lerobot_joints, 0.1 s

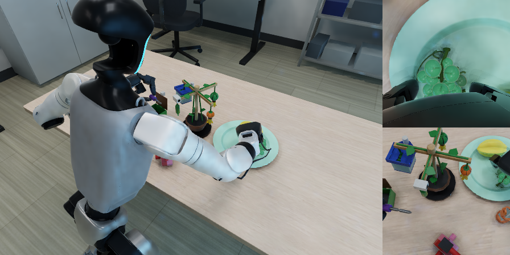R joints -53 -39 31 42 -70 -20 -11, 369 -169 26, 6 -6 -100, 62 79 -1, 67, tips -38 43 134, -41 119 127, -59 42 53. L joints 15 42 10 -35 10 -5 13, 217 159 184, 28 -81 -52, 83 -7 55, 12, tips 23 74 116, 24 95 119, 54 44 49. Camera -220 -413 694, 55 48 -68, 66 -75 0
{"right_j1.pos": -53.4, "right_j2.pos": -38.8, "right_j3.pos": 31.1, "right_j4.pos": 41.8, "right_j5.pos": -69.8, "right_j6.pos": -20.4, "right_j7.pos": -10.8, "right_grip.pos": 70, "right_thumb_x.pos": -37.6, "right_thumb_y.pos": 42.6, "right_thumb_z.pos": 134.2, "right_index_x.pos": -40.6, "right_index_y.pos": 119.4, "right_index_z.pos": 127.2, "right_middle_x.pos": -59.1, "right_middle_y.pos": 42.1, "right_middle_z.pos": 53.0, "left_j1.pos": 15.3, "left_j2.pos": 42.2, "left_j3.pos": 10.4, "left_j4.pos": -34.8, "left_j5.pos": 9.8, "left_j6.pos": -4.9, "left_j7.pos": 12.7, "left_grip.pos": 13, "left_thumb_x.pos": 23.4, "left_thumb_y.pos": 74.4, "left_thumb_z.pos": 116.5, "left_index_x.pos": 23.7, "left_index_y.pos": 95.0, "left_index_z.pos": 118.9, "left_middle_x.pos": 54.4, "left_middle_y.pos": 44.2, "left_middle_z.pos": 48.6}

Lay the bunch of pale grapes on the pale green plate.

{"right_j1.pos": -53.4, "right_j2.pos": -39.0, "right_j3.pos": 30.8, "right_j4.pos": 41.5, "right_j5.pos": -69.6, "right_j6.pos": -20.4, "right_j7.pos": -10.6, "right_grip.pos": 77, "right_thumb_x.pos": -37.6, "right_thumb_y.pos": 42.7, "right_thumb_z.pos": 134.2, "right_index_x.pos": -40.4, "right_index_y.pos": 118.6, "right_index_z.pos": 127.2, "right_middle_x.pos": -59.1, "right_middle_y.pos": 42.1, "right_middle_z.pos": 53.0, "left_j1.pos": 15.3, "left_j2.pos": 42.2, "left_j3.pos": 10.4, "left_j4.pos": -34.8, "left_j5.pos": 9.8, "left_j6.pos": -4.9, "left_j7.pos": 12.7, "left_grip.pos": 0, "left_thumb_x.pos": 23.6, "left_thumb_y.pos": 73.5, "left_thumb_z.pos": 116.7, "left_index_x.pos": 23.9, "left_index_y.pos": 95.4, "left_index_z.pos": 119.1, "left_middle_x.pos": 54.4, "left_middle_y.pos": 44.2, "left_middle_z.pos": 48.6}
